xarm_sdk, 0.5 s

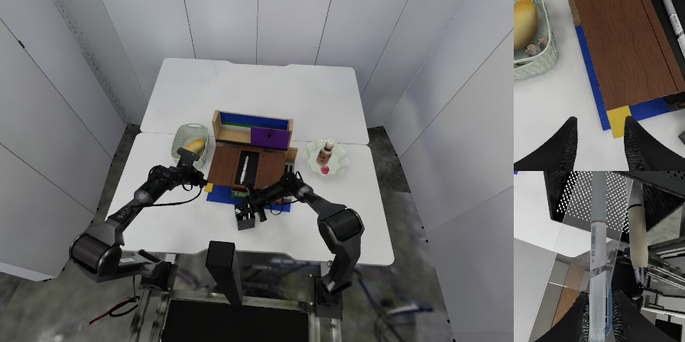R 216 27 169, -28 76 -58, -84 -49 -24, 14. L 317 202 222, 54 -17 -82, -31 -95 0, 32. Camera -158 -44 1065, 52 3 -85, 9 -100 3
right.set_servo_cartesian([215.5, 27.0, 169.5, -157.6, 50.9, -41.9])
right.set_gripper_position(121)
left.set_servo_cartesian([317.4, 202.2, 222.1, 180.0, -34.7, -17.8])
left.set_gripper_position(277)

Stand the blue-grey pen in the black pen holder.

right.set_servo_cartesian([224.1, 25.6, 148.3, -158.0, 50.9, -42.8])
right.set_gripper_position(235)
left.set_servo_cartesian([317.4, 202.4, 222.0, 180.0, -34.7, -17.8])
left.set_gripper_position(283)
